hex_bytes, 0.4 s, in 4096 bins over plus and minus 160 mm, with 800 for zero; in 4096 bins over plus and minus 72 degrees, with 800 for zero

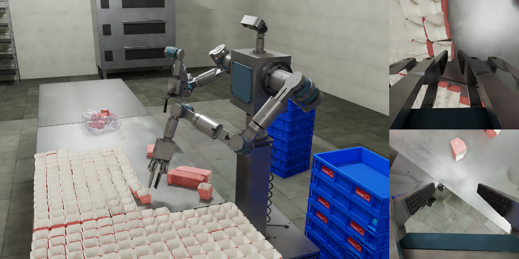R -135 702 2167, -16 98 -11, -83 -7 55, 92. L -187 832 1557, -31 94 -13, 88 33 35, 23. Camera 906, 0 34 94, 100 0 0

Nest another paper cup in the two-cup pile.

8008008008008008000377F77F182C7CB80B80BBD5
